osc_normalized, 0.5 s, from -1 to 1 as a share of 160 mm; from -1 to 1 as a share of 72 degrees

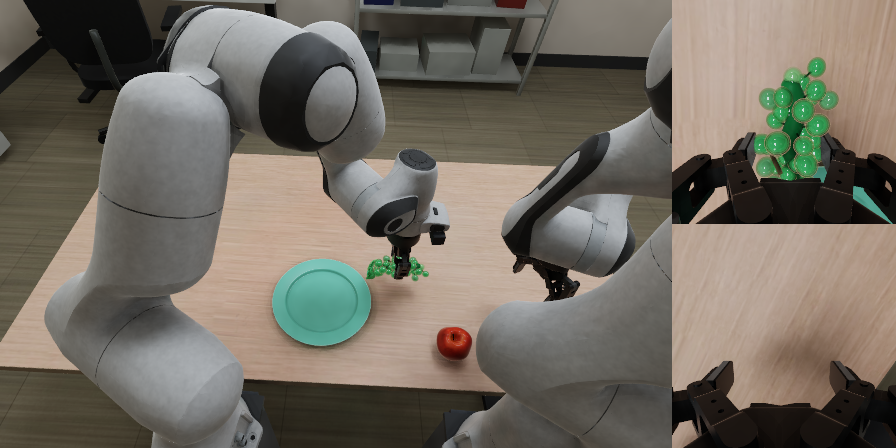R 338 -379 132, 0 0 -100, -87 -49 0, 85. L 401 -90 89, 1 -2 -100, -99 -10 -1, 55. Camera -173 22 880, 65 4 -75, 8 -100 1

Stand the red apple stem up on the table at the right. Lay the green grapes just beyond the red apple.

[-0.005, -0.306, 0.063, 0.000, 0.002, 0.052, -0.99, -0.216, -0.563, -0.131, 0.000, 0.000, 0.000, 0.64]
